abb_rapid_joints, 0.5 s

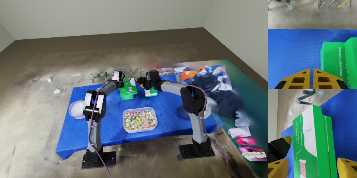R joints 25 126 91 2 -22 55, 517 1 124, 54 67 -51, -1 -60 -80, 57. L joints -17 126 96 -19 -15 -15, 559 189 92, 68 7 -73, 9 -100 -2, 0. Camera -101 75 815, 63 -3 -78, -8 -100 -3
T_ROB_R: MoveAbsJ [25.0,126.0,91.0,2.0,-22.0,54.5], vmax, fine, tool0;
T_ROB_R: g_MoveTo 57.0;
T_ROB_L: MoveAbsJ [-16.7,126.1,95.9,-18.6,-15.3,-15.5], vmax, fine, tool0;
T_ROB_L: g_MoveTo 0.0;

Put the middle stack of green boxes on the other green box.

T_ROB_R: MoveAbsJ [27.5,135.9,86.9,28.6,-16.7,65.7], vmax, fine, tool0;
T_ROB_R: g_MoveTo 57.6;
T_ROB_L: MoveAbsJ [-17.3,111.1,84.7,-21.4,-13.3,-13.8], vmax, fine, tool0;
